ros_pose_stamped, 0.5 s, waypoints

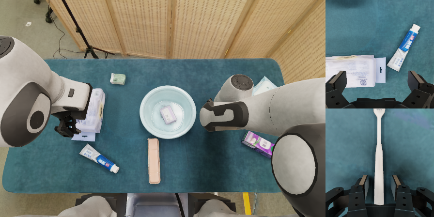R 441 -275 21, 0 0 -100, -76 -65 0, 34. L 325 242 297, -1 1 -100, -100 4 1, 85. Camera 151 -29 839, 37 1 -93, 3 -100 0
right_pose: {position: {x: 0.4412, y: -0.2755, z: 0.0211}, orientation: {x: 0.908, y: -0.419, z: -0.001, w: 0.002}}
right_gripper: {position: 0.0339}
left_pose: {position: {x: 0.3253, y: 0.2418, z: 0.2966}, orientation: {x: -0.693, y: 0.721, z: 0.004, w: 0.001}}
left_gripper: {position: 0.0849}

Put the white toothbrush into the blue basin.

right_pose: {position: {x: 0.4437, y: -0.2763, z: 0.0224}, orientation: {x: 0.908, y: -0.419, z: -0.002, w: -0.001}}
right_gripper: {position: 0.0305}
